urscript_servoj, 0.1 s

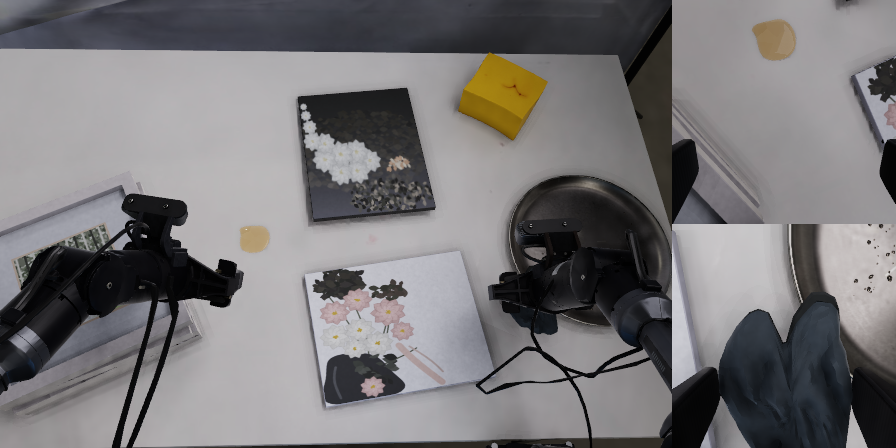R joints 1 81 -35 1 37 -6, 244 -328 66, 21 -1 -98, 0 -100 1, 74. L joints -27 77 -47 -15 40 2, 267 139 147, 34 -32 -88, -31 -93 22, 100. Camera 1 3 860, 42 -6 -91, -5 -100 4
servoj([0.0121, 1.4196, -0.6093, 0.0115, 0.6439, -0.1081]) # right
rq_move(67) # right
servoj([-0.4723, 1.3389, -0.8195, -0.2632, 0.6899, 0.0266]) # left
rq_move(0) # left

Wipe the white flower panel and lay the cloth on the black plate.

servoj([-0.1122, 1.5282, -0.7209, 0.0352, 0.6404, -0.1978]) # right
rq_move(98) # right
